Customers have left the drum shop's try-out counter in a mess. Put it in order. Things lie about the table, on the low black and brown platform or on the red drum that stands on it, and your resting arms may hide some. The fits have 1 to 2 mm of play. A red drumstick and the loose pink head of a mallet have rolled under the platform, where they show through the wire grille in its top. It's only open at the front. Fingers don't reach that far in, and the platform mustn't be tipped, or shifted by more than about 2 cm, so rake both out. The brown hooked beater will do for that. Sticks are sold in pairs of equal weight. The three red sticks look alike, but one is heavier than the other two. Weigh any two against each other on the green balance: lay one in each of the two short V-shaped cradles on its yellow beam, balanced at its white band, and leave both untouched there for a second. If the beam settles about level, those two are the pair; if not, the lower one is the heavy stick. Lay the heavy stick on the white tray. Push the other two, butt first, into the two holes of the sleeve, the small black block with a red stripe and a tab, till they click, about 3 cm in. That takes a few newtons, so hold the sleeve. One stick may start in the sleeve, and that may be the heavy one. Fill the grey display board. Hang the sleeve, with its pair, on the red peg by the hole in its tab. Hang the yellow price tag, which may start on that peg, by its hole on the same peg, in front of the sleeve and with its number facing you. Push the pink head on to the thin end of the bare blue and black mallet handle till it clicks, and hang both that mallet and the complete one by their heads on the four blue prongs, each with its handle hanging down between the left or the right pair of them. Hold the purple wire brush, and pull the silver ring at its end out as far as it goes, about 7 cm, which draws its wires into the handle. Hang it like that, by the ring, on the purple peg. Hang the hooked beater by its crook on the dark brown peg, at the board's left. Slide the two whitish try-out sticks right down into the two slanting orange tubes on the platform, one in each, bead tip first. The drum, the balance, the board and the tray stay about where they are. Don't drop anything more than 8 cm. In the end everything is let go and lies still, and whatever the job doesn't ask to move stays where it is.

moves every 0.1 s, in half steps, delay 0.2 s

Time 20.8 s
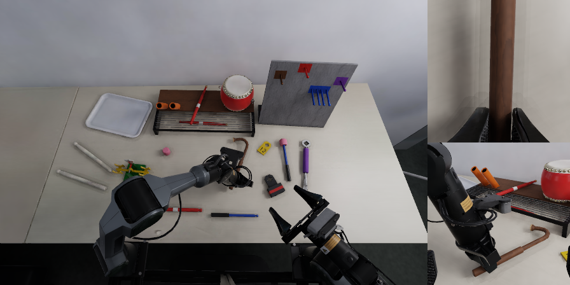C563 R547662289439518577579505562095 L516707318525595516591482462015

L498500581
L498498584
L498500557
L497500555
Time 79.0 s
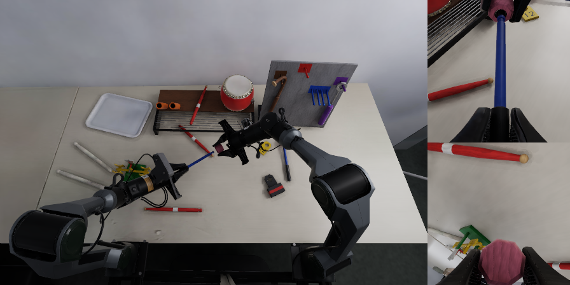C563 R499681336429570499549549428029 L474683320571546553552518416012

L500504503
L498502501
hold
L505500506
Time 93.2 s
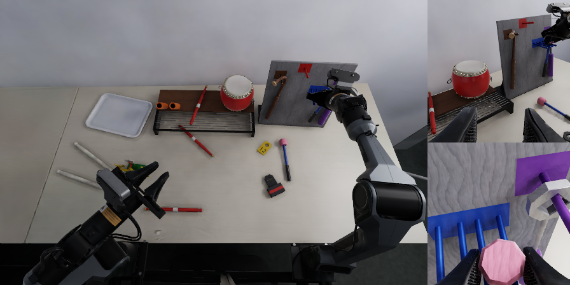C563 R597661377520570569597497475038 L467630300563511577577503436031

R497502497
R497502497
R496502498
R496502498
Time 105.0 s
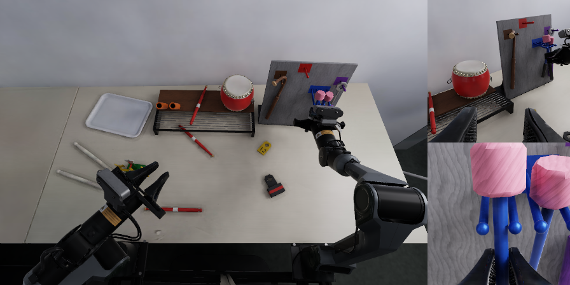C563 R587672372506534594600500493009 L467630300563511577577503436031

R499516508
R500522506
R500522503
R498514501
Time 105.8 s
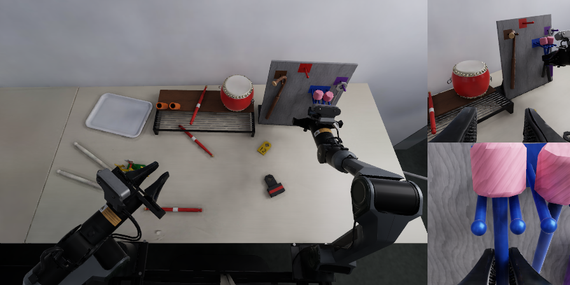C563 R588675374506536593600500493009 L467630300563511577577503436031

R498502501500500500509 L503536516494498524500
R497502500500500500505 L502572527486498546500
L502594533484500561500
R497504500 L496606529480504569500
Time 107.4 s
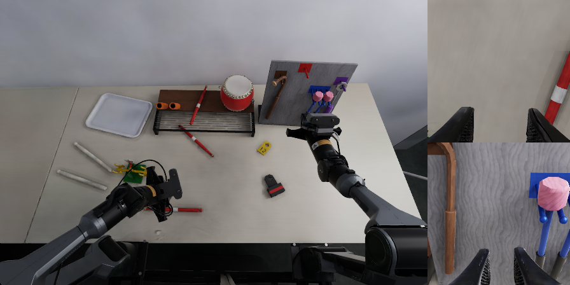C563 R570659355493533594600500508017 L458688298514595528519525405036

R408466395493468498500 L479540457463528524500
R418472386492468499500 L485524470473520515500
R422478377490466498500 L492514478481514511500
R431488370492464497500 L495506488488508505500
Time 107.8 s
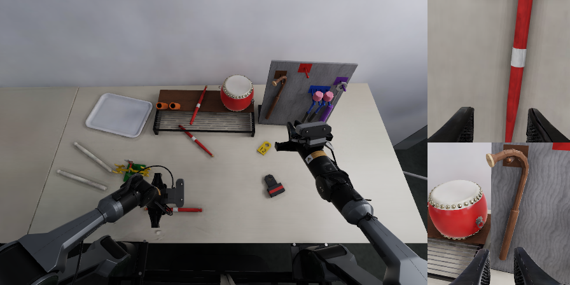C563 R554649340476533592597500525017 L454696291502600507500506400036

R440496365492464497500 L498502494493504504500
R453506361492462497500
R462512359492462497500
R473520376492464497500
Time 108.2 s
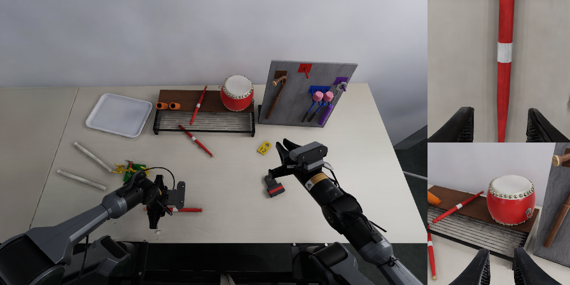C563 R543644319458533585590499544017 L453697290500600502497502400036

R484524395492470497500
R492524426493478495500
R496524446493484495500
R498520467493490495500
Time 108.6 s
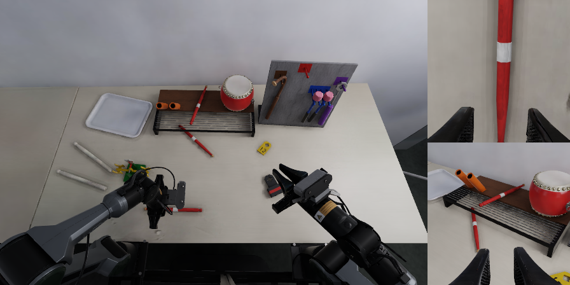C563 R540644301444533576581500559017 L453697290500600502497502400036

R500518482495494497500
R499516490495498497500
R501516492495498497500
R501516492495498497500
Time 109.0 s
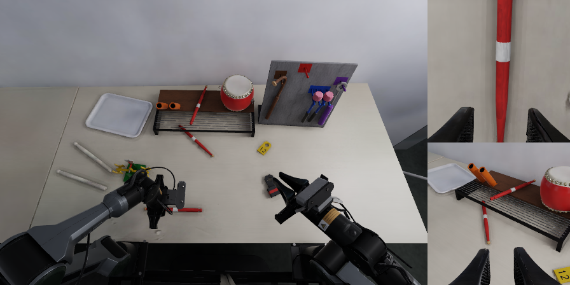C563 R539645298442534574579500562017 L453697290500600501497501400036

R501514492495498497500
R501514492
R499514493
R499512493
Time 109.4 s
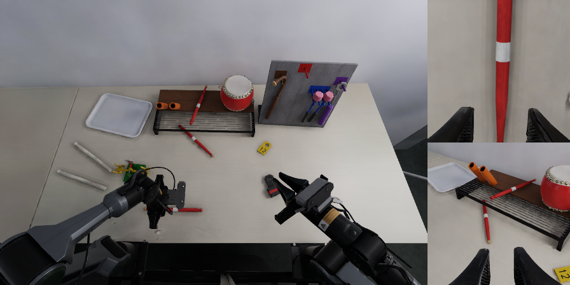C563 R539645298442534574579500562017 L453697290500600501497501400036

R499512493
R500512494
R502512493
R502512493
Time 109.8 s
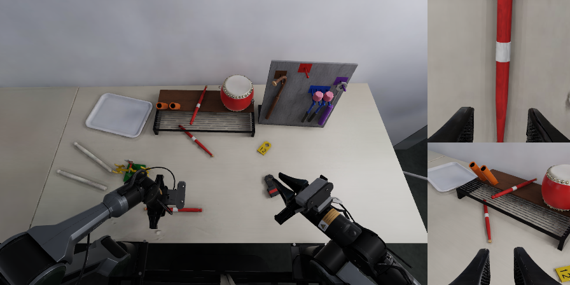C563 R539645298442534574578500562017 L453697290500600501497501400036

R500512494
R500512494
R500512494
R500512494
R500512494
R500512494
R500512494
R500512494
R502510496
R502506496
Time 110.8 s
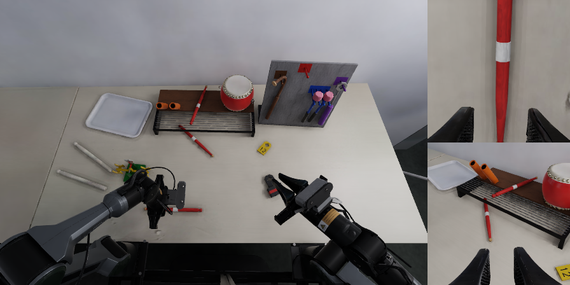C563 R539646297442536573578500562017 L453697290500600501497501400036

hold
hold
hold
hold
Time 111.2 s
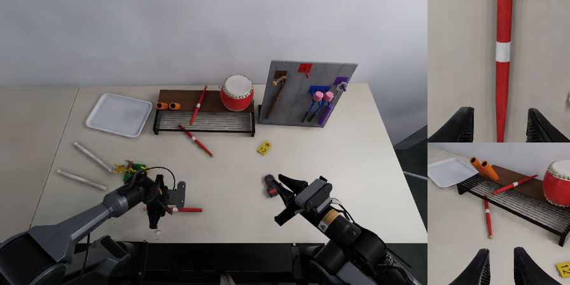C563 R539646297442536573578500562017 L453697290500600501497501400036

L502530499
L503558497
L502570496
L502568499
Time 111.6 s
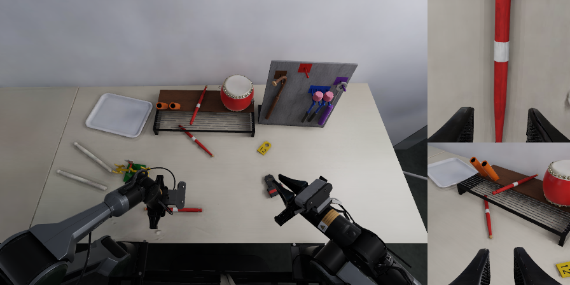C563 R539646297442536573578500562017 L453700289499600500498500400036

L503558500
L503552500
L502532499
L502516499
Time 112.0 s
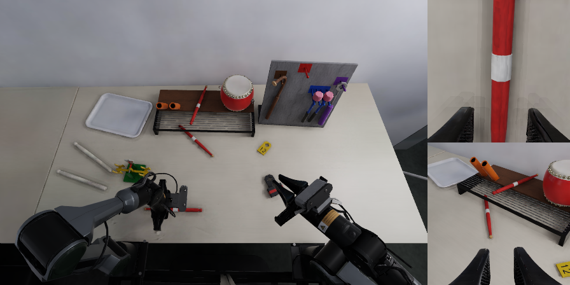C563 R539646297442536573578500563017 L453710289499600500498500400036

L500506497500500497465
L499504496500500497465
L499504496502500499479
L499504496500502500489
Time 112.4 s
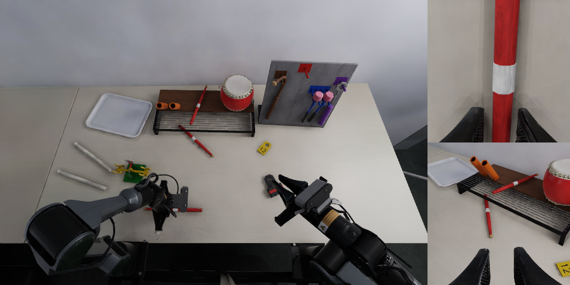C563 R539646297442536573578500563017 L454712289500600500498500400012

L497504497500500500489
L496504498500500500489
L496488498
L497474497
L495446504504498499490
L495424510506494498490
L482416531515476495490
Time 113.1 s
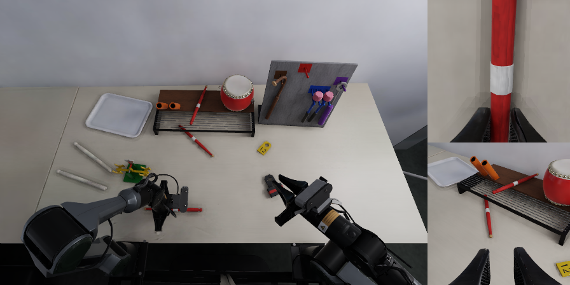C563 R539646297442536573578500563017 L454708289501600500498500400012

L469418547522462495490
L456422559529446491490
L446422567533438490490
L435420563535434489490
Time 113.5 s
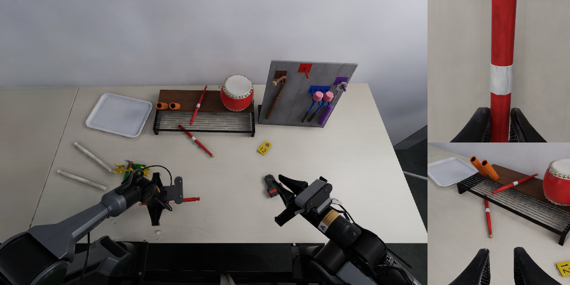C563 R539646297442536573578500563017 L451695295504599510516509402012

L430416560536432487490
L424414549538432489490
L419412543539432488490
L416414534539434488490
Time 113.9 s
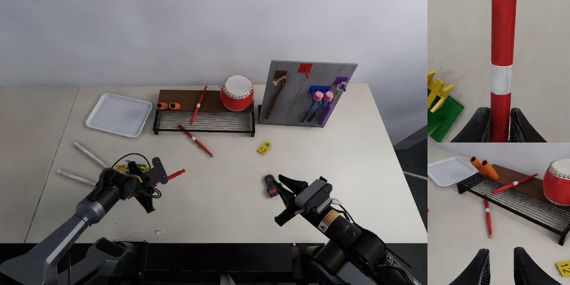C563 R539646297442536573578500563017 L441683305503596529552524418012

L413414527538434489490
L415428520530438493490
L418442518522440495490
L423470521510444497490
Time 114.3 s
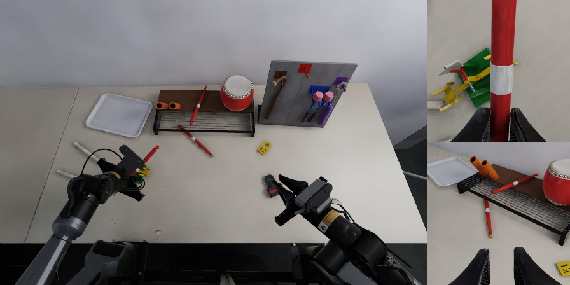C563 R539646297442536573578500563017 L427670310495588547579533448012

L426490524500448497490
L430524528485452497490
L434552533472456498490
L439586531461462497490
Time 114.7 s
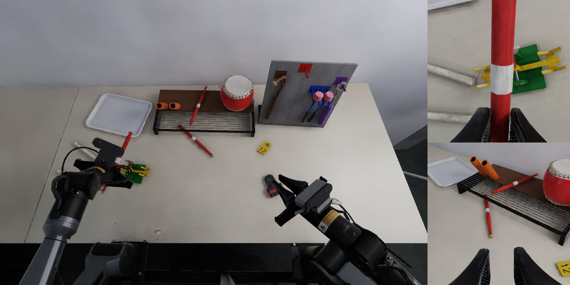C563 R539646297442536573578500563017 L416667314483588545591531473012

L444610527453466498490
L455602518459474498490
L464586510465480499490
L474556506479486500490
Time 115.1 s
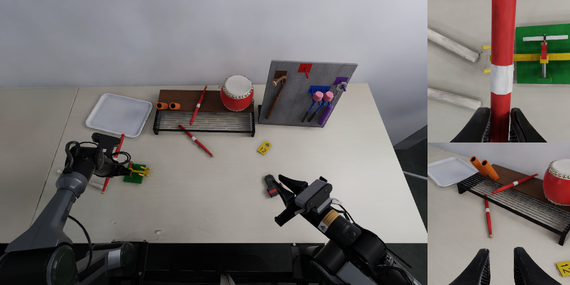C563 R539646297442536573578500563017 L407685318480597515596523484012

L480536504486490502490
L487516503494494502490
L490504503
L493498504
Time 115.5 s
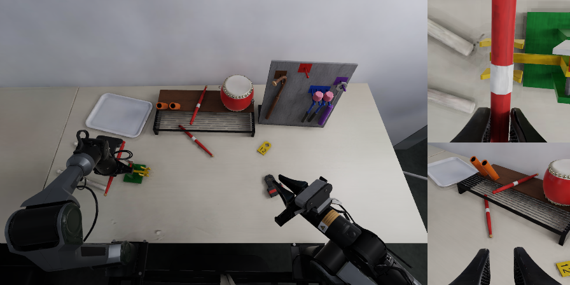C563 R539646297442536573578500563017 L405694318480598502597520487012

L493496504
L491496502
L491496502
L491496502
L491496502
L493498501
L493498501
L494498502
L496498501
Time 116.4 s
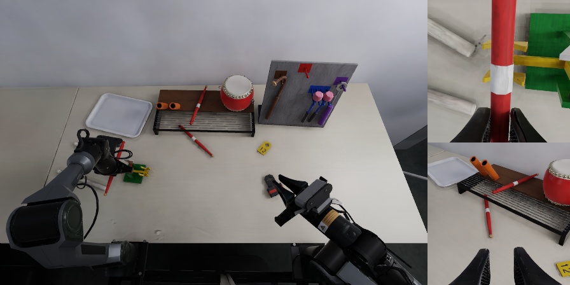C563 R539646297442536573578500563017 L404694318480598502597520488012

L496498501
L496498501
L496498501
L496498501
L496498501
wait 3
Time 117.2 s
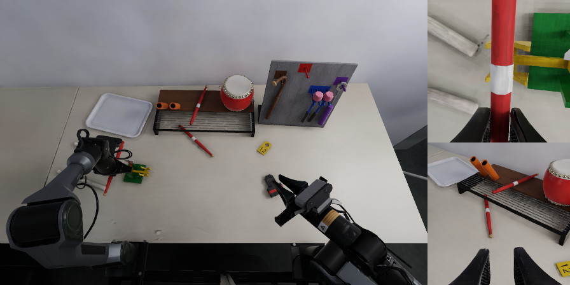C563 R539646297442536573578500563017 L404693318479598502597521488012

hold
L499514498
L497530497
L499530496
L500534497
L502532499
L502532499
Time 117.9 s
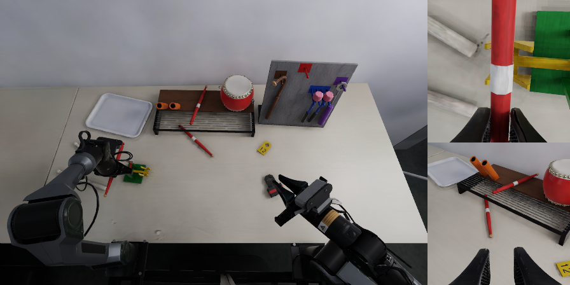C563 R539646297442536573578500563017 L403697318479598502597521489012

L503528497
L503524497
L506524498
L507524496
